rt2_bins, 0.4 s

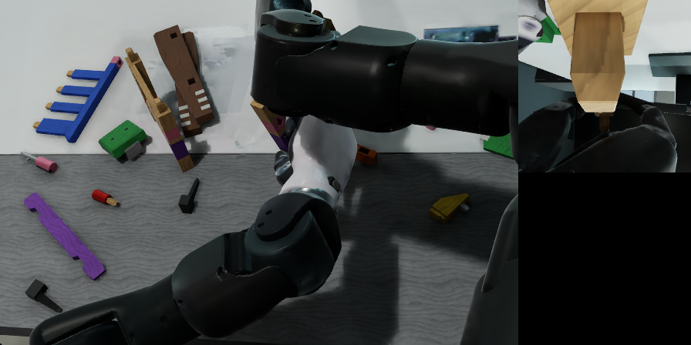R 578 -53 180, 65 -49 -57, 52 84 -13, 18, tips 3 91 172, 5 133 184, -7 91 119, -28 92 121, -46 95 119. L 487 -15 92, 49 64 -60, 79 -61 0, 31, tips 14 102 164, 16 157 170, 22 103 108, 41 105 108, 58 110 105. Camera -27 -184 720, 58 25 -77, 16 -97 -19

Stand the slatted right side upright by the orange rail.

0 136 126 126 129 128 131 255 128 128 128 128 128 128 128 128 128 128 128 128 128 128 128 118 114 141 127 125 128 156 128 128 128 128 128 128 128 128 128 128 128 128 128 128 128
